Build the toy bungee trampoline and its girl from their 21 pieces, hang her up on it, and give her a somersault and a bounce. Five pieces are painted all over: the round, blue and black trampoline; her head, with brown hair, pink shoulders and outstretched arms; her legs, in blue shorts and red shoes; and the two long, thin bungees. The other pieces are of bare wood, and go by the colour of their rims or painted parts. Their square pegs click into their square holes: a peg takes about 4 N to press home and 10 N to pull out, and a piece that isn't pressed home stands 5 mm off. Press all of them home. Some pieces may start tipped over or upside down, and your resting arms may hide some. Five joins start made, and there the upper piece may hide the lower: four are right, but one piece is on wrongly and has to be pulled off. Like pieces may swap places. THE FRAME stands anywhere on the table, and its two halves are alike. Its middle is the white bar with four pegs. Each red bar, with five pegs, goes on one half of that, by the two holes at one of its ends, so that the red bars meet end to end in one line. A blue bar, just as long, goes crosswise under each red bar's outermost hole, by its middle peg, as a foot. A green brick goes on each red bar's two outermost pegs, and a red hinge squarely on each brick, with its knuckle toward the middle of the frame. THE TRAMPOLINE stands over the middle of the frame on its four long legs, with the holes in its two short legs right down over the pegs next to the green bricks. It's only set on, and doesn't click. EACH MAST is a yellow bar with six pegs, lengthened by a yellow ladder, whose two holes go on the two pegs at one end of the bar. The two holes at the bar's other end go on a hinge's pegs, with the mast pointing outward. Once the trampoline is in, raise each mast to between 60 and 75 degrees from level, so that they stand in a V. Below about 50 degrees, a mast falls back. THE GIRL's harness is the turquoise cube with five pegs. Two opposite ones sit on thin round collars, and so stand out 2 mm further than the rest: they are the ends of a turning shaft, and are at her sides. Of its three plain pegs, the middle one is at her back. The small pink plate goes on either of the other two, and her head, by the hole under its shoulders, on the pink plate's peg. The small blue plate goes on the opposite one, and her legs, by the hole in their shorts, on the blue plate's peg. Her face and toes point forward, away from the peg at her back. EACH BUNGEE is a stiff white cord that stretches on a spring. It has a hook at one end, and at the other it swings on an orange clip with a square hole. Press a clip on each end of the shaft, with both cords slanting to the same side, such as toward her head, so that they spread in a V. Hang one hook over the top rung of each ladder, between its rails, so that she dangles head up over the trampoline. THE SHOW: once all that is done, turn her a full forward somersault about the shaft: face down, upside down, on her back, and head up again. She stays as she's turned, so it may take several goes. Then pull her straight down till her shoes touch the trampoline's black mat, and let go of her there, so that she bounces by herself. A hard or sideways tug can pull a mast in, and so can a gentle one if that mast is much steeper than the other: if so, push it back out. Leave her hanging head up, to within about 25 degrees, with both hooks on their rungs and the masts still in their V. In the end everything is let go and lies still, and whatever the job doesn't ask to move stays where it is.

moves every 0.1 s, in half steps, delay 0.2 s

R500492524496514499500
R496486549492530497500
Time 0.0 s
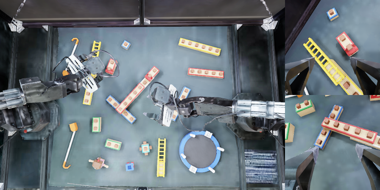C583 R500682263421561507525522594062 L451685305530578555445467577062

R495484568488540496500
R494484572488542496500
R498492570486540495500
R501496567486538495500
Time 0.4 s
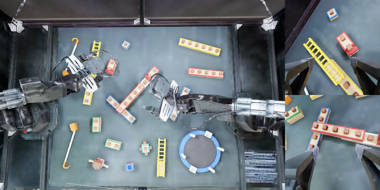C583 R501682271426565516542526587062 L451685305530578555445467577062

R503500564483538493500
R504500560482538494500
R506502556480538493500
R508504553480536493500
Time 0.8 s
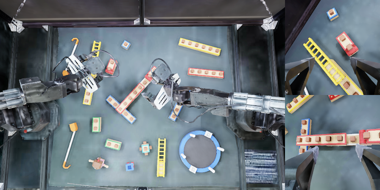C583 R502683281433570526560531574062 L451685305530578555445467577062

R509504549479536495500
R510506547479536495500
R509506541479536495500
R511506540478536494500
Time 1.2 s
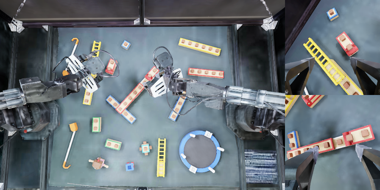C583 R505686291445578531579535551062 L451685305530578555445467577062

R511504535476534495500
R511506533476534495500
R509504529478532496500 L526488492496496495500
R506502522478528496500 L551474480493494490500
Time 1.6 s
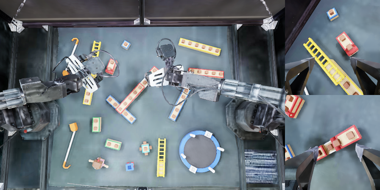C583 R508690297456585530589536527062 L451685305530578555445467577062

R504498518481522499500 L565466478492494487500
R504498515483520500500 L573474474492492484479
R504500515482520497500 L577486472492490484479
R502498514482520497500 L578490470491492486489
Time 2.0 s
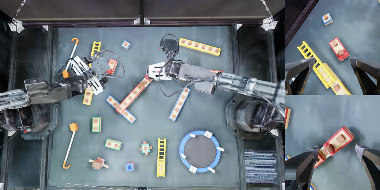C583 R511692300464590525593535507062 L457683301531579553441472576057

R502498511481520499500 L580496469491492486478
R502498511481522499500 L581502467489492485478
R502496511481520499500 L578504468491492486488
R500496510480520500500 L577508465491492486478
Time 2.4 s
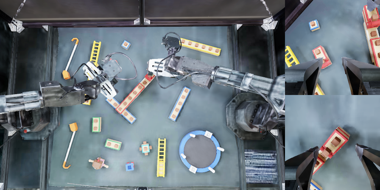C583 R512694301470594518594532491062 L470684296534580550435482574027

R499494509480520500500 L576512464491492486479
R499494509480520500500 L573512464491494486492
R498494506480518500500 L568518471492496487500
R496492505483514503500 L560518482495496489500
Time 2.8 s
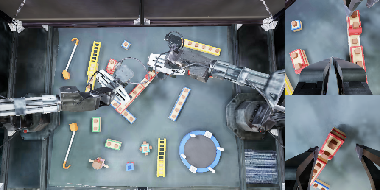C583 R513695302473596510593529477062 L480687290536581547430490571000

R495492504486512502500 L553516489496496492500
R494490505489510502500 L544512490497498493500
R494490505492508501500 L537506493497498493500
R494488505496506502500 L529496494499500492500
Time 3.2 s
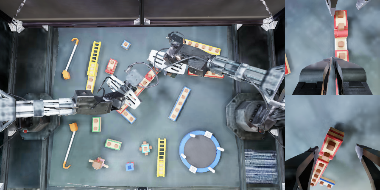C583 R514696302475597501590524464062 L490694286537582544427496568000

R492488504486512502500 L520488497500500493500
R492490504474520501500 L514484501
R492488504467524501500 L512484501
R489486505466524503500 L512484501
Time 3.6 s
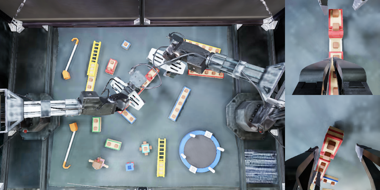C583 R514697301475597495588520457062 L493696284538582543426498568000

R486484499465522504500 L512484501
R481480499464522506500 L512484501
R481484499468518506500 L512484501
R480488500474516506500 L512482501
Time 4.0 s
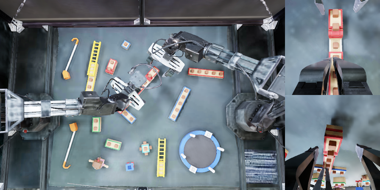C583 R513697301473594478581509441062 L493696284538582543426498568000

R480490498476514505500 L509486501
R483490500484510505500 L504490501
R487488501491504506500 L504490501
R492486504 L503490500
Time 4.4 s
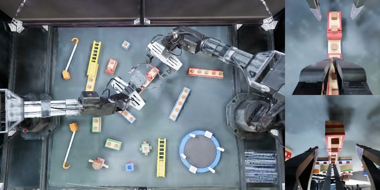C583 R510697300469589465574499433062 L494695285539581544427499568000

R494486505 L503492500
R495486504 L503492500
R495486506 L503492500
R495486506 L502492501
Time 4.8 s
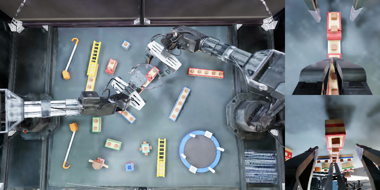C583 R510697299468587463573498432062 L494695285539581544427499568000

R495486506 L502492501
R495486506 L502492501
R494486505 L502492501
R495488504 L502492501
R499492502 L502494501
R499492502 L502494501
R499492502
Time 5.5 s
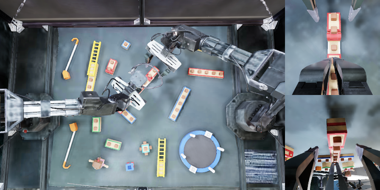C583 R509696300468587463573498432062 L494695285539581544427499568000

R499492502
R496492502
R496492502
R492504494 L506520505
R487514488 L514538508
R488514486 L513538509
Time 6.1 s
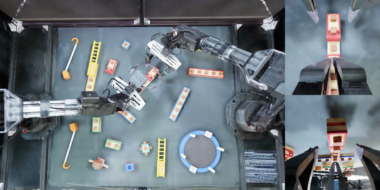C583 R509696300467587463573498432062 L495694285540581544427500568000

R490518480 L509538514
R492522477 L509536521
R492522477 L509536521
R492520480500496500500 L505532521
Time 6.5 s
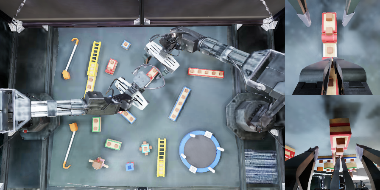C583 R507698299466587464572499431062 L497698285541580543427500569000

R494518481 L499524514
R494518481 L496520509
R494518481 L495516506
R496518482 L493516507
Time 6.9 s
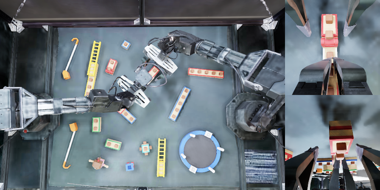C583 R506701298466587464573500431062 L499701287541580543427500569000

R495518484 L494516505
R496514485 L494514505
R498508486 L492514504
R499504487 L494514505
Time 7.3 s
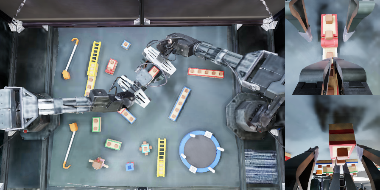C583 R505704297466587464573500431062 L499701287541580543427500569000

R501504488 L494514505
R501504488 L494514505
R501504488 L494514505
R501504488 L494514505
R501504488 L492514504
R500502490 L493510503
R499500494 L494510501
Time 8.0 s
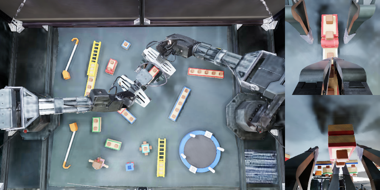C583 R505705296466587464573500432062 L499702288541580544427500569000

L494510501
L493508500
L493508500
L493508500
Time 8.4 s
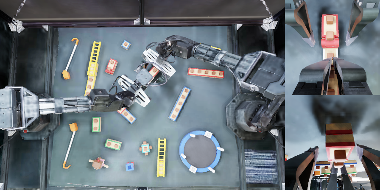C583 R505705295467587463574500432062 L499702288541580544427500568000

L493508500
L493508500
L493508500
L493508500
L494508501
L494508501
R500498500500500500460 L487520498496496505500
R499498502500500500460 L482530494494492508500
R500498500500500500460 L482530494495494506500
R500498500500500500469 L480534493494494508500
R500498500500500500470 L477538491493494510500
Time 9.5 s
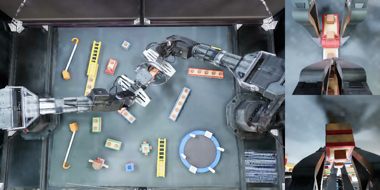C583 R505705295467587463574500432031 L499702288541580543426501567000

R500498500500500500470 L474542488493494510500
L473542490493496510500
L471548489493494513500
L468552486492494514500
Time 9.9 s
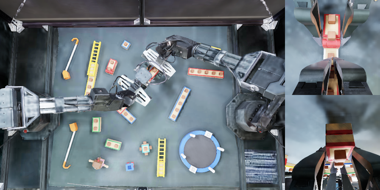C583 R505705295467587463574500432031 L499702288540581543425503566000

L463556486491494516500
L465556484491494516500
L465556484494496515500
L465556484494498515500
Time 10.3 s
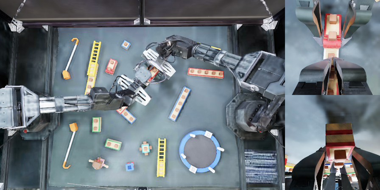C583 R505705295467587463574500432031 L499702288540581542423505564000

L463556483495498516500
L463556483495498516500
L463556483495498516500
L463556483495498516500
L463556483495498516500
L463556483495498516500
L463556483495498516500
L463556483495498516500
L454572479490494520500
L443586476486490522500
R496496499 L443586476488492523500
R494492498498502503490 L446584476490494525500
R488486496496504505490 L444582474490494525500
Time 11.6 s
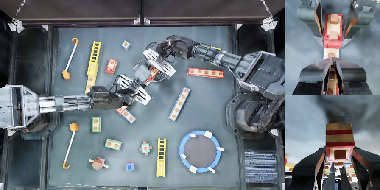C583 R505705295467587463574500432030 L499702288540582541422506563000

R482478494494504508490 L444582474492496524500
R479472495493506510490 L447582474492496524500
R477468498495506511490 L449578475492498524500
R475466497496506512490 L449578475494498522500
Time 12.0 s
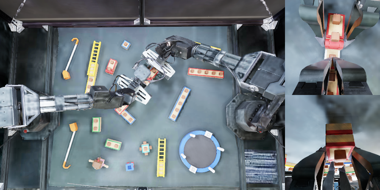C583 R504704294466586462573499432031 L499703288539583541421507561000

R474466496497504510490 L449578475494498522500
R469462495498506513490 L449578475494498522500
R468458494498506513490 L449578475494498522500
R468460494498504513490 L449578475494498522500
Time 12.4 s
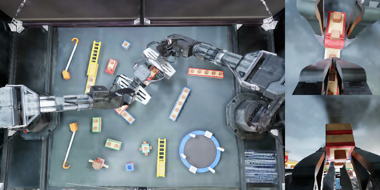C583 R504703294465585460572498431030 L499703288539583541421507561000

R464456491499504514490 L449578475494498522500
R461452492499506514490 L449578475494498522500
R464454491499504514490 L449578475494498522500
R484470495500502507490 L449578475494498522500
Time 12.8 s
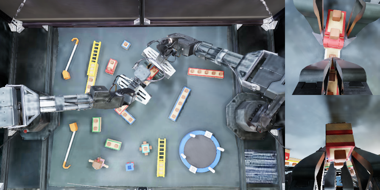C583 R502701294462583459571498429030 L499703288539583541421507561000

R490476503 L449578475494498522500
R490474503 L449578475494498522500
R492478504 L449578475494498522500
R492482504 L449578475494498522500
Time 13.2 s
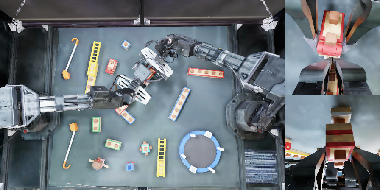C583 R500697292459582459570500429030 L499703288539583541421507561000

R492486504 L449578475494498522500
R493488503 L449578475494498522500
R493488503 L449578475494498522500
R495490504 L449578475494498522500
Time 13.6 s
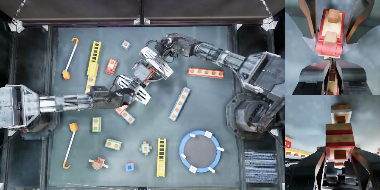C583 R500696292459581459570500429030 L499703288539583541421507561000

R496492502 L449578475494498522500
R496492502 L449578475494498522500
R521492515507496493490 L466554483498502516500
R546494529515490483490 L483528490503506510500
R548494530513490485490 L487522491504506508500
R528492526509496491490 L495508494504504505500
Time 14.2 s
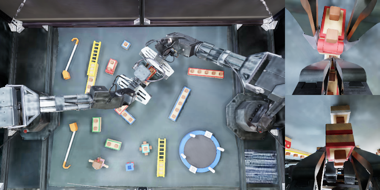C583 R500696293460582460571500430030 L499703288539583541421507561000

R511492518 L501494498502504501500
R502494511 L501494498
R500494510 L494486491
R500494510 L489476487
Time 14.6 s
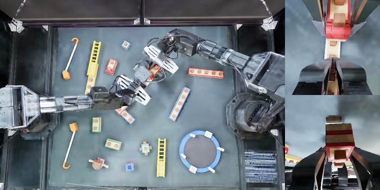C583 R506696295468587462575498433030 L499703288539582542423505563000

R501494508 L491470486
R501494508 L496466485
R501494508 L499464484
R501496508 L501466486
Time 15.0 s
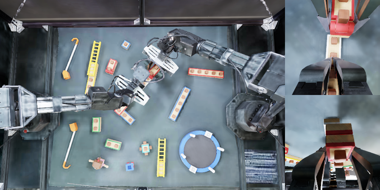C583 R506696295468587463575498433030 L496702288537583542422504562000

R501496508 L501468488
R501496508 L501468488
R500496507 L499468487
R501496506 L503474490
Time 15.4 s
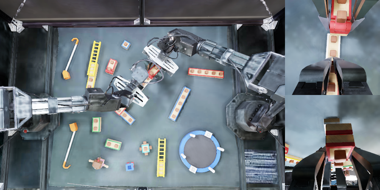C583 R506696296468587463575499433030 L495699286537583541422504562000

R499498504 L503480492
L505482494
L505482494
L506484495
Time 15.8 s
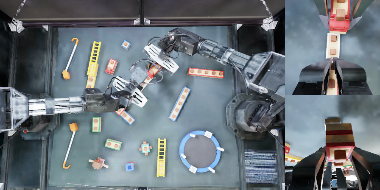C583 R507695296468587463574499433030 L495697286537583541422504562000

L506484495
L505488496
L505488496
L505488496
L505488496
L505488496
L505488496
L505492496
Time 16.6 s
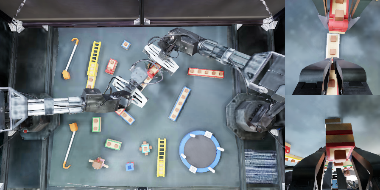C583 R506695296468587463574499433030 L495696286537583541422504562000

L504494498
hold
hold
hold
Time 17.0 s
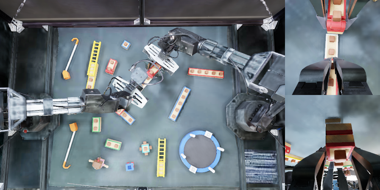C583 R506695296468587463574499433030 L495695285538583541422504563000

R504480515500510500490
R504458528500520500490
R508466547502530501490
R510484557503536500490
R511504560501538498490
R515514558500540500490
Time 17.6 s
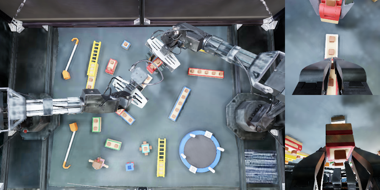C583 R507690302463587468564499423030 L495695285538583541423504563000

R519520559500540500490
R522524558498540499490
R525528558498538499490
R526532556498538499490
